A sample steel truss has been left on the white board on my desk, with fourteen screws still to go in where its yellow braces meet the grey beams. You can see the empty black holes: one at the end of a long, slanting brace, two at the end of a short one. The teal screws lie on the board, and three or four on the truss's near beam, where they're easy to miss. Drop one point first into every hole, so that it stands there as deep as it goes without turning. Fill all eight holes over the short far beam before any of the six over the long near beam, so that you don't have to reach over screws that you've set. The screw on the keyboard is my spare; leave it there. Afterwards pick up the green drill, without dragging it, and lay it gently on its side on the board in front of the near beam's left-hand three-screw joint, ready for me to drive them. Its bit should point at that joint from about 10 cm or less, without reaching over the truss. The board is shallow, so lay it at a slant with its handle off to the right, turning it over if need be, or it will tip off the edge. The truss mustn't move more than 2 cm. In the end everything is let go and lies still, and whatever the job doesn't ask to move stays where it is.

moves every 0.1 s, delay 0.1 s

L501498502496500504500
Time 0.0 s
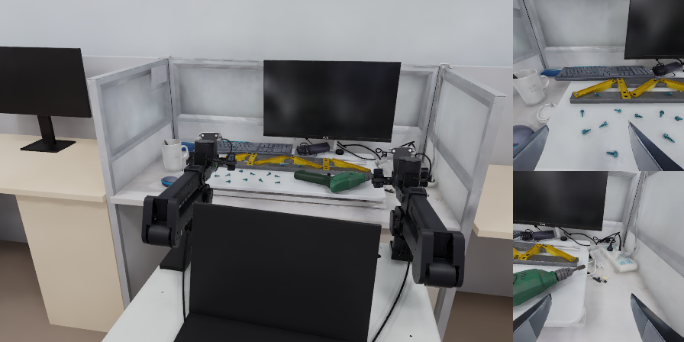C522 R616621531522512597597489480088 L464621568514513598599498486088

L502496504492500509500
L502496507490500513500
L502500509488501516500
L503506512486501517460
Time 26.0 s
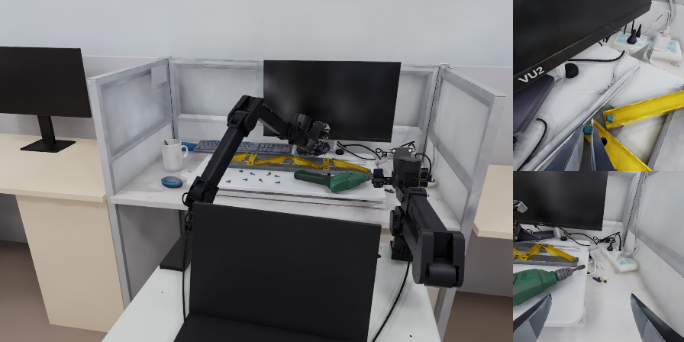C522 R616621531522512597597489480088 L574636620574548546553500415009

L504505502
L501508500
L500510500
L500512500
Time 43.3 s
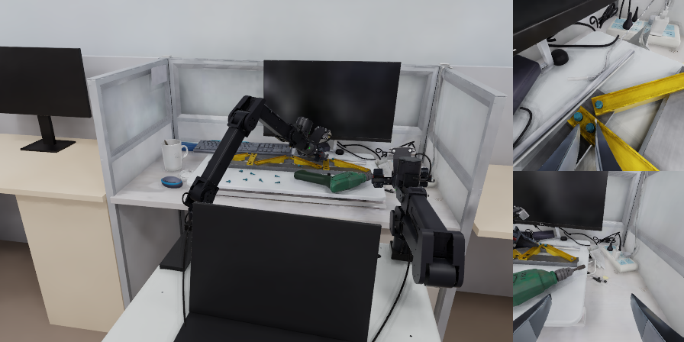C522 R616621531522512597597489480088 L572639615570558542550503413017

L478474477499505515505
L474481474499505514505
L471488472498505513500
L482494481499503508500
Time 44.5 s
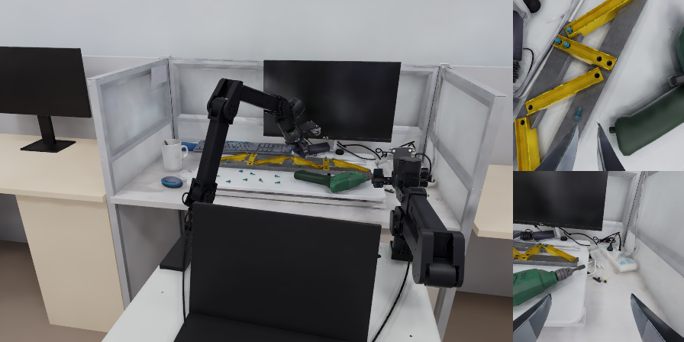C522 R616621531522512597597489480088 L545630590542586527531514406021

L473507472495508516500
L474507474495509516500
L476509477494509517500
L478509478493509517500
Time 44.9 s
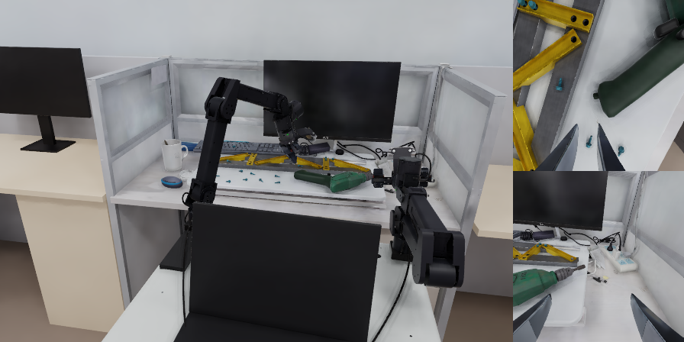C522 R616621531522512597597489480088 L535633581526595518519513403021

L481509481493509516500
L481511483492509516500
L483511484492510516500
L485510485492510516500
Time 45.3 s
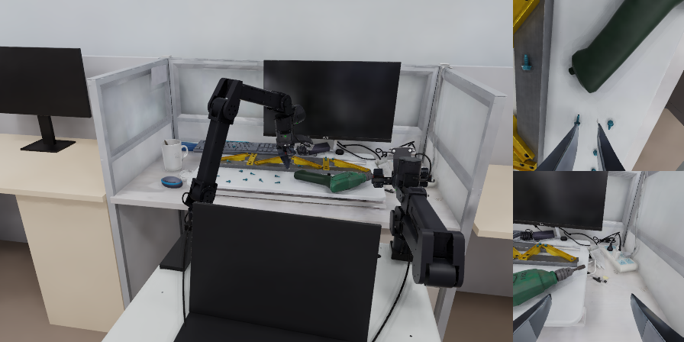C522 R616621531522512597597489480088 L529635576511599509508508401021

L487509486492508514500
L488508489493506511500
L491506492495504507500
L493505493498503504500
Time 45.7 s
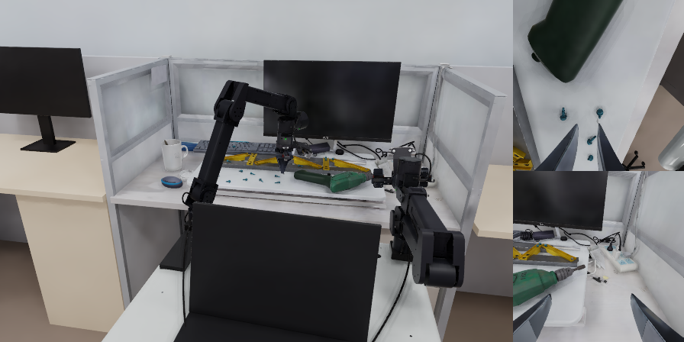C522 R616621531522512597597489480088 L525639572495600500498500400021

L495505494
L495506494
L497504495
L497504495
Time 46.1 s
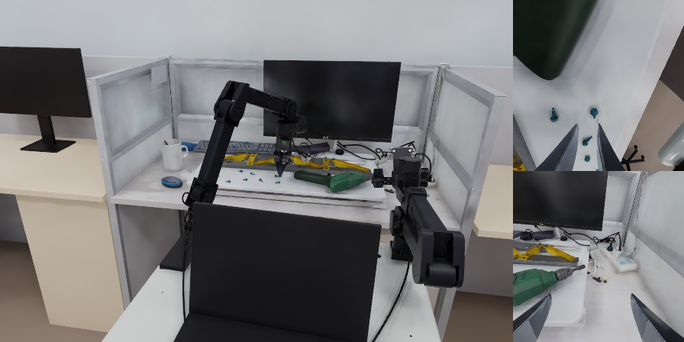C522 R616621531522512597597489480088 L523641571493600500497500400021

L497503496
L498501497
hold
hold
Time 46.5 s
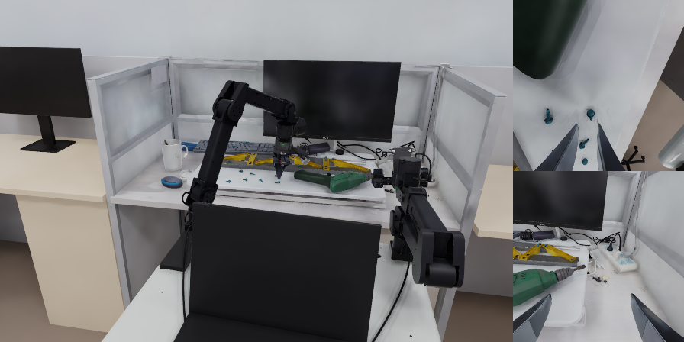C522 R616621531522512597597489480088 L523643570493600500497500400021

L499499499
L499499498
L500499499
hold
hold
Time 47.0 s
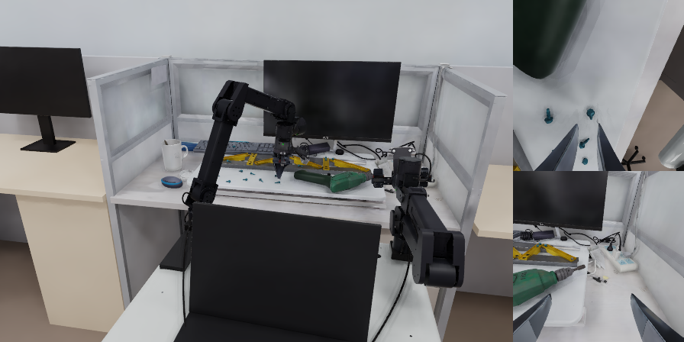C522 R616621531522512597597489480088 L523642570494600500497500400021

hold
L500506499
L500512499499502500500
L500515499
L502515501
L501513500
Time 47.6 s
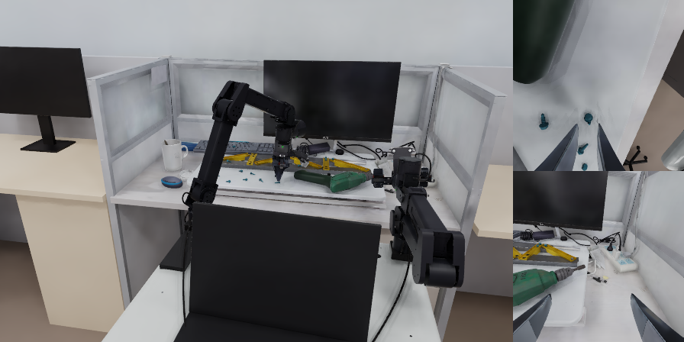C522 R616621531522512597597489480088 L522646570493600500495500400021

L501511500
L501507500
L500505500
L500504500
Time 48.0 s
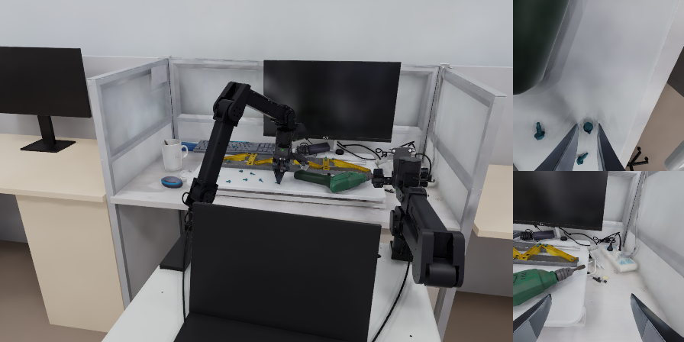C522 R616621531522512597597489480088 L523648570494600500495500400021

L500504500
L500504500499499500479
L500504500499499500479
L500502500500499500490
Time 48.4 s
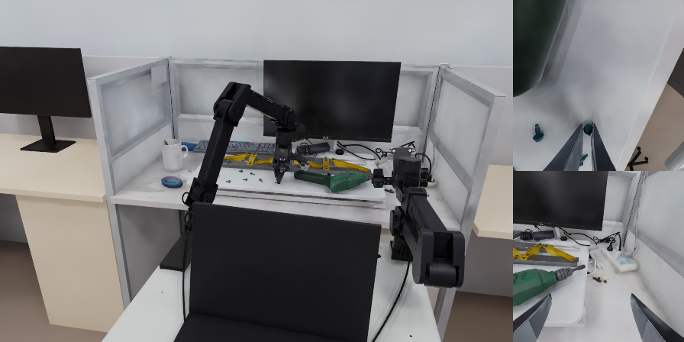C522 R616621531522512597597489480088 L523648570494600500495500400009

L500502499500500500492
L500502500500500500492
L500502500500500500492
L501495502503496497492
L502489503507493495492
L504480512510489492492
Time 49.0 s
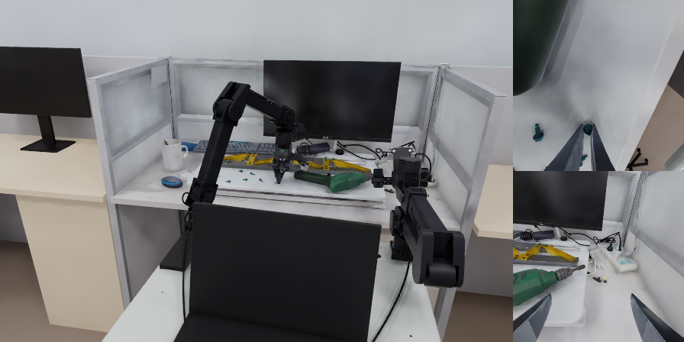C522 R616621531522512597597489480088 L523648570496600502498502400009

L505472522513487489492
L508472531513486488492
L508475535513486489492
L507482527509490492492
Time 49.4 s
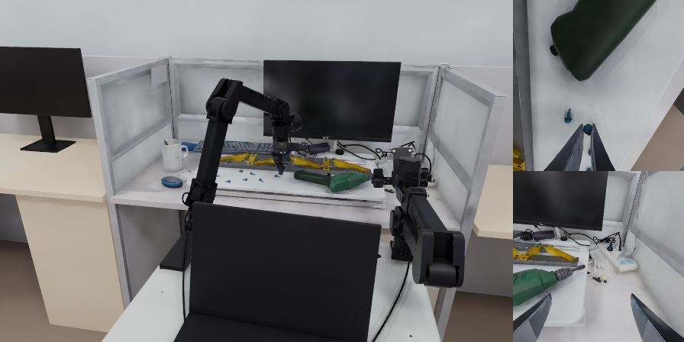C522 R616621531522512597597489480088 L525640579508598516515514402009

L508483529510490491492
L510483534511489489492
L508486526509492491492
L508488527509491490492
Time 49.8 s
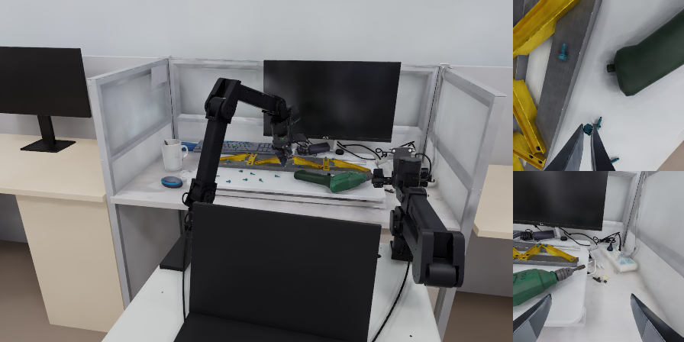C522 R616621531522512597597489480088 L528636589516595527528522407009

L509489529509490488492
L511490533511488485492
L510491533511487484492
L510493529510488483492
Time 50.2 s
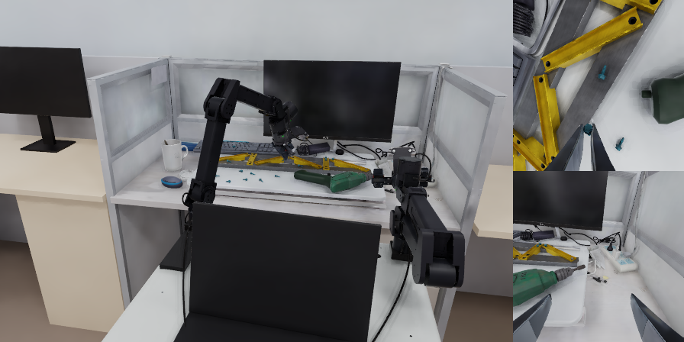C522 R616621531522512597597489480088 L530634597524589538541526413009

L510492528510488482492
L510492526510489481492
L510491525511489480492
L508491523510489480492
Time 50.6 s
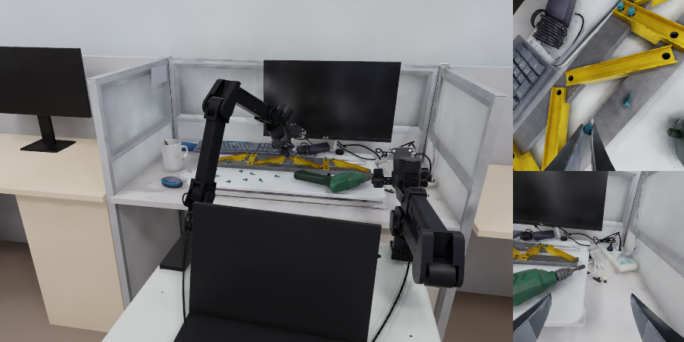C522 R616621531522512597597489480088 L533636607536578552559523423009

L508489522510490479492
L508489520510490479492
L507490518510491480492
L506491513507494485492
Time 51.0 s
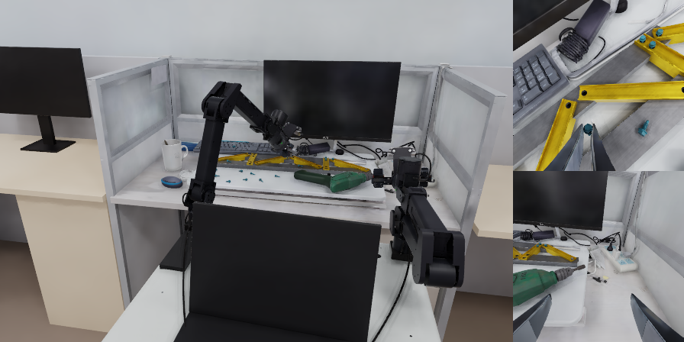C522 R616621531522512597597489480088 L534636613545563563573515433009

L505492511506495486492
L505494510506495486492
L504495510506495486492
L504495510506496487492
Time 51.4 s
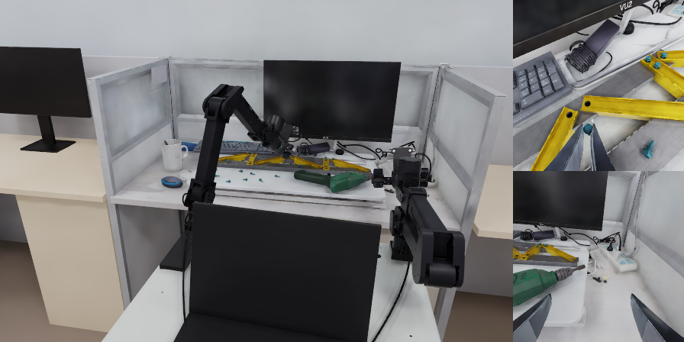C522 R616621531522512597597489480088 L535637615550553568578507438009

L504494510506496487492
L503494508505497490492
L502493505503498493492
L502491504503499496492
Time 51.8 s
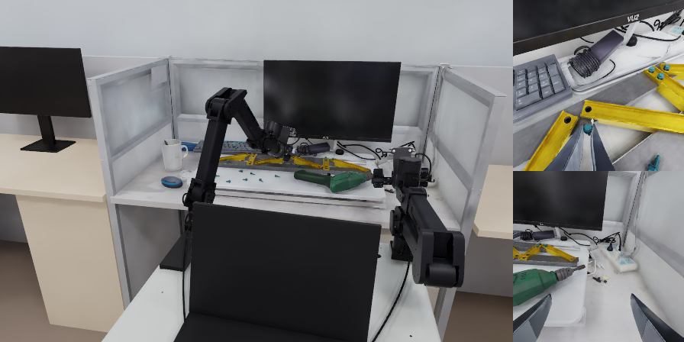C522 R616621531522512597597489480088 L536638617553546572580501440009

L501492503502499498492
L501493503
L501494503
L501494503
L500495502
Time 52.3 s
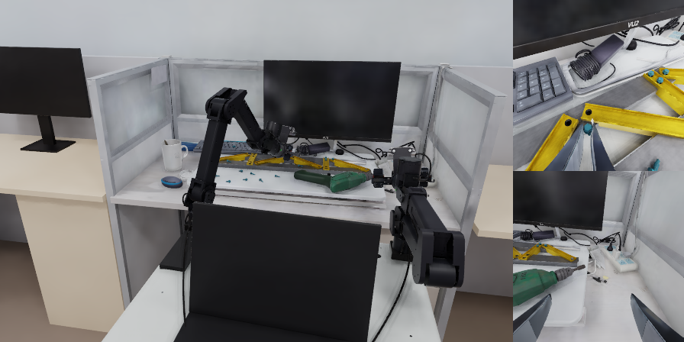C522 R616621531522512597597489480088 L536637617553544572580500441009

L500496501
L500497501
L500498501
L500498501
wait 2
